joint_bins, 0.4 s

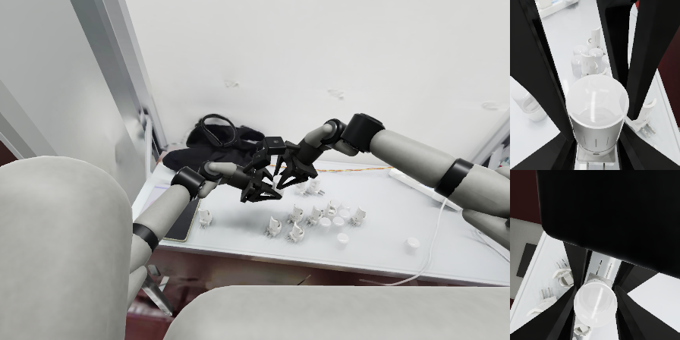R joints -33 35 -44 -103 -5 23 -71, 492 -3 160, -13 56 -82, 97 23 0, 31. L joints -8 27 -22 -92 3 -1 -73, 492 -2 117, -8 -91 -41, -100 9 -1, 31. Torso joints 651. Base. Camera 60 61 645, 70 0 -72, 0 -100 1

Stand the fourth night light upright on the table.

124 131 128 121 129 136 127 56 127 126 128 130 127 125 128 62 128 128 128 128
